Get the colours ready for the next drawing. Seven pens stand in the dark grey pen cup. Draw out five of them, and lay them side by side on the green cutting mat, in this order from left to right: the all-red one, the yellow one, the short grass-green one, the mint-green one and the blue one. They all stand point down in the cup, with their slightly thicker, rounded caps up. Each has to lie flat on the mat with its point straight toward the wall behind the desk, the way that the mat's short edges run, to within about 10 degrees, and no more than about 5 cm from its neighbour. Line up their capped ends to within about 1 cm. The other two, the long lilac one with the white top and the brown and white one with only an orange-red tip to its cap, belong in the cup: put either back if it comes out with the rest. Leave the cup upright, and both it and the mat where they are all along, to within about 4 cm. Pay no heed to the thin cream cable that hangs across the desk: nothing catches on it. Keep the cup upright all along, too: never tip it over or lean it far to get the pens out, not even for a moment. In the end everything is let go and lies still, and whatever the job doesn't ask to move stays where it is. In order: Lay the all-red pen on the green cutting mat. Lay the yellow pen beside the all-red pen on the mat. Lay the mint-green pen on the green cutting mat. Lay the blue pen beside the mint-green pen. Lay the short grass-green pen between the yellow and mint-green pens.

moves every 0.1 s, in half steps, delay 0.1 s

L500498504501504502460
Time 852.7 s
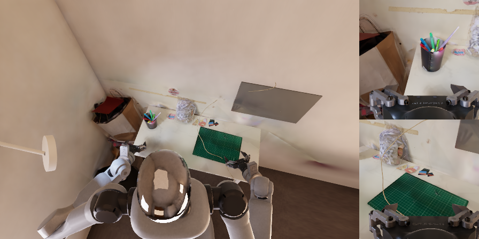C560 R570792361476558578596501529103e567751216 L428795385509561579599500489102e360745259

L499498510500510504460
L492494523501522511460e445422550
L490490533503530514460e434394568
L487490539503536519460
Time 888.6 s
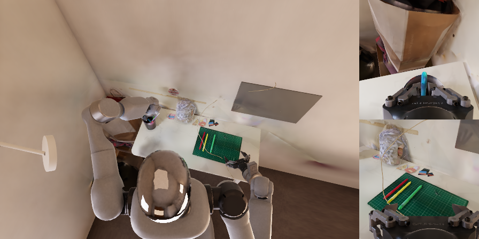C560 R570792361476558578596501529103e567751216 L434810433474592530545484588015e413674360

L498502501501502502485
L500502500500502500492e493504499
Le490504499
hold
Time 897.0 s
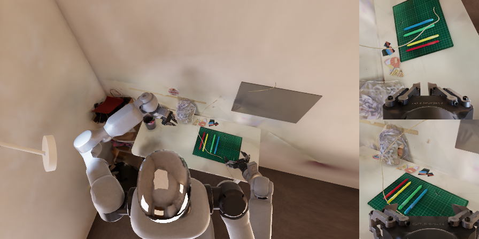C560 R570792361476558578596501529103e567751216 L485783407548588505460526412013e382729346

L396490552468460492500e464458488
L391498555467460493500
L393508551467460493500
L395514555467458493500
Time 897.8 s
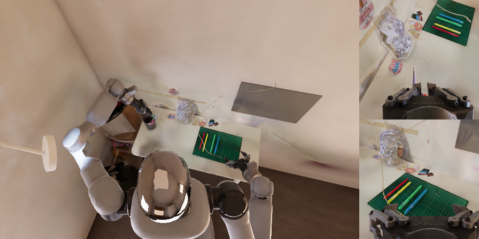C560 R570792361476558578596501529103e567751216 L446786427559581495513484402013e378721345

L448548530477474495500
L467544518482480496500e525496521
L475538513486482496500e518492516
L478526510491490500500
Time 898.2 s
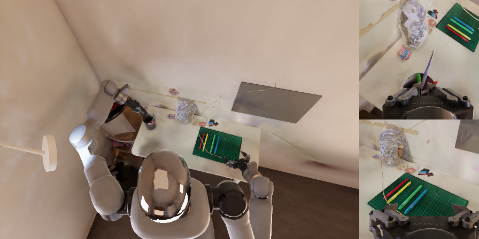C560 R570792361476558578596501529103e567751216 L439794432563578494527471408013e383721349

L488516507494494501500
L496506502
L497502499
hold
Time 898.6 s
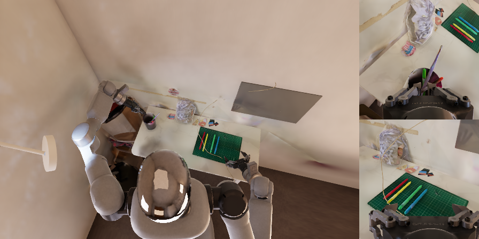C560 R570792361476558578596501529103e567751216 L438796433562578494529469410013e385721350

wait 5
L512508498
L524516498499500503500
L539530497498500505500
L545538496498500508500
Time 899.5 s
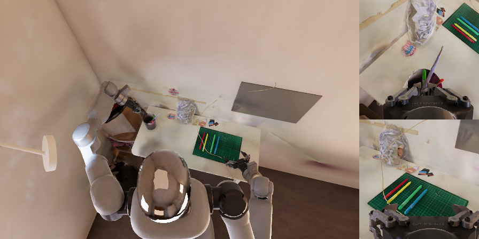C560 R570792361476558578596501529103e567751216 L441799433561579494531469410013e386722351

L539542492e517500511
L531536494e515498510
L517530498
L518522499
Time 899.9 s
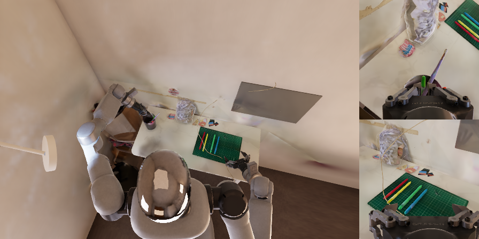C560 R570792361476558578596501529103e567751216 L448806432559580493532469411013e388722352

L512518498
L506512499
L503504501500500500488
L502502499500500500488e502492504
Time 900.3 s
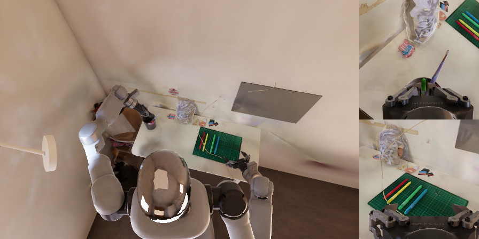C560 R570792361476558578596501529103e567751216 L450808432559580493532469410007e390723353

L502502499500500500494e502490504
hold
hold
hold
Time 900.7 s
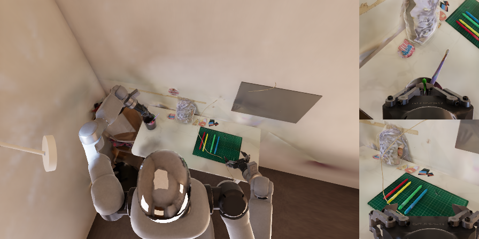C560 R570792361476558578596501529103e567751216 L450808432559581493532469411005e390722353

hold
hold
hold
hold
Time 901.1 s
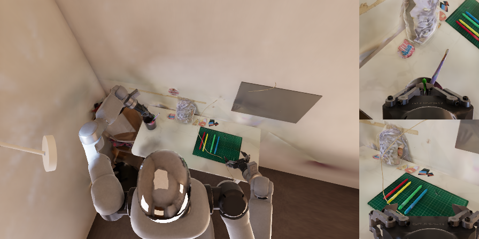C560 R570792361476558578596501529103e567751216 L450808432559580493532469411005e389722353

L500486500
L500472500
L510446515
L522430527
